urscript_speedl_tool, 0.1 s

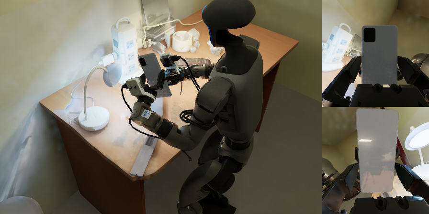R -13 702 893, -59 -38 -71, -78 47 40, 78. L -28 674 894, 25 -37 90, 78 -47 -41, 78. Camera 898, 0 68 73, 100 0 0

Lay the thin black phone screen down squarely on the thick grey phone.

speedl(in_tool([-0.004, 0.000, -0.002, 0.00, 0.00, 0.00]), a=5) # right
rq_move(0) # right
speedl(in_tool([0.000, 0.000, 0.000, 0.00, 0.00, 0.00]), a=5) # left
rq_move(62) # left
